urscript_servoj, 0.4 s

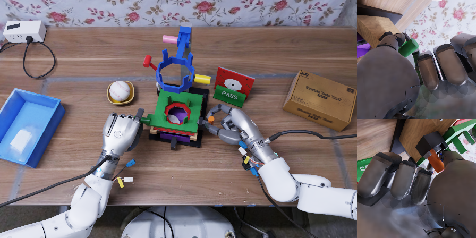R joints -3 -67 -106 -107 27 16 -46, 523 -98 123, 29 85 -44, -93 35 7, 11, tips -42 -151 231, -41 -170 231, -19 -143 134, -1 -140 129, 18 -149 122. L joints 26 54 87 -103 42 46 47, 554 105 97, 75 -16 -64, 64 -1 76, 10, tips -54 155 222, -53 173 223, -29 149 127, -8 150 123, 8 157 114. Camera 149 -4 863, 46 -1 -89, -4 -100 -1
servoj([-0.0598, -1.1744, -1.8515, -1.8629, 0.4775, 0.2855, -0.8055]) # right
rq_move(227) # right
set_thumb([-0.042, -0.151, 0.231]) # right
set_index([-0.041, -0.170, 0.231]) # right
set_middle([-0.019, -0.143, 0.134]) # right
set_ring([-0.001, -0.140, 0.129]) # right
set_little([0.018, -0.149, 0.122]) # right
servoj([0.4519, 0.9392, 1.5123, -1.7990, 0.7262, 0.8028, 0.8142]) # left
rq_move(229) # left
set_thumb([-0.054, 0.155, 0.222]) # left
set_index([-0.053, 0.173, 0.223]) # left
set_middle([-0.029, 0.149, 0.127]) # left
set_ring([-0.008, 0.150, 0.123]) # left
set_little([0.008, 0.157, 0.114]) # left

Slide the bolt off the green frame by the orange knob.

servoj([-0.0636, -1.1921, -1.8533, -1.8561, 0.4721, 0.3091, -0.8031]) # right
rq_move(230) # right
